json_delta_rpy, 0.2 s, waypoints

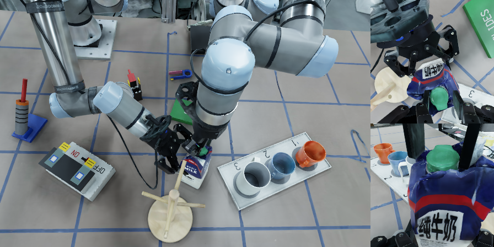R 616 77 97, 34 74 -58, 91 -41 1, 75. L 617 92 206, 0 0 -100, -69 72 0, 38. Camera 881 -1 772, -51 8 -86, 2 100 8

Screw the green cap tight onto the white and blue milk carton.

{"right": {"position": {"x": -0.3, "y": 0.2, "z": -0.4}, "rotation": {"roll": 0.4, "pitch": 0.1, "yaw": 0.0}, "grip": 0.41}, "left": {"position": {"x": 0.5, "y": 0.2, "z": 0.9}, "rotation": {"roll": 0.0, "pitch": -0.5, "yaw": -0.2}, "grip": 0.40}}
